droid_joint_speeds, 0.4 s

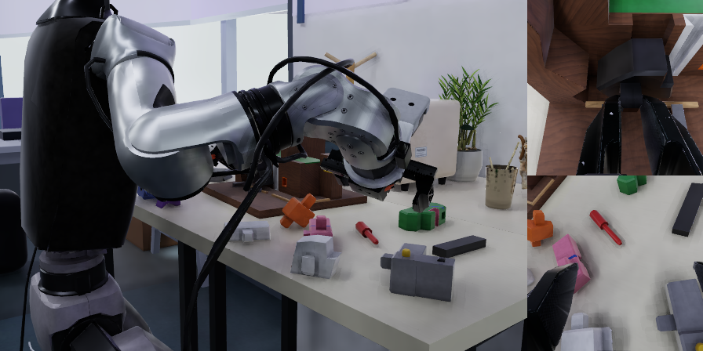R joints 11 -58 -41 -8 35 47 62, 236 -300 98, 69 49 -53, 44 -87 -23, 82. L joints -17 27 0 -32 -64 69 43, 320 142 51, 80 -7 -60, -8 -100 1, 14. Camera -232 -733 236, 55 81 -19, 83 -56 0

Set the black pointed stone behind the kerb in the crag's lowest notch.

[0.00, 0.00, 0.00, 0.00, 0.00, 0.00, 0.00, 0.00, 0.03, 0.02, -0.07, 0.05, 0.11, -0.10, -0.10, 0.99]
